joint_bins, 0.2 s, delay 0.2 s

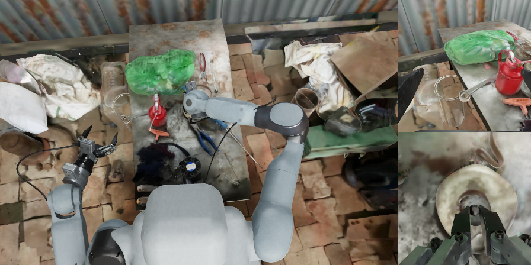R joints 30 71 -84 83 148 -23 51, 584 -15 20, 34 5 -94, 18 -98 1, 11. L joints 99 -62 -72 -135 -37 35 27, 417 319 229, 92 -28 -27, -30 -95 -2, 101. Camera 8 -21 1276, 34 -2 -94, -3 -100 0

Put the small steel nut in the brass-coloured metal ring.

128 128 128 128 128 128 128 83 128 128 128 128 128 128 128 255
